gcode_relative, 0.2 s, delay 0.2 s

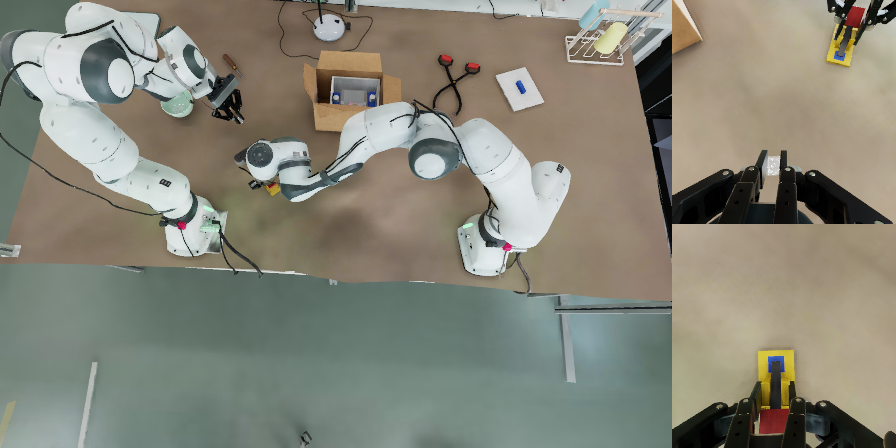R 143 263 29, 18 15 -97, 66 -75 1, 31. L 363 389 76, -23 -39 -89, -86 51 0, 17. Camera -317 -10 1201, 26 1 -97, 6 -100 1

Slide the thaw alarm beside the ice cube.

T1 G91 G1 X26.6 Y-2.4 Z2.3 A-0.1 B0.0 C3.5 S0.0
T2 G91 G1 X0.0 Y0.0 Z0.0 A0.0 B0.0 C0.0 S0.0
